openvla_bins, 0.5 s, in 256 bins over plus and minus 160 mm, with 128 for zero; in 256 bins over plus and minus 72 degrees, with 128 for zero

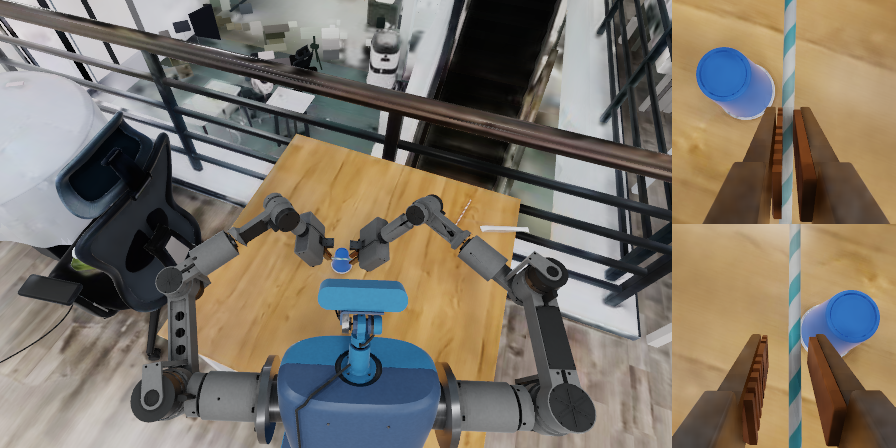R 54 109 1128, -53 46 72, 6 -82 57, 18. L -26 101 1131, 45 52 72, -4 82 -57, 4. Camera 1138, 0 -57 -82

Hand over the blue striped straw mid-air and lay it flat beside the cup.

128 128 128 128 128 128 11 128 128 128 128 128 128 17
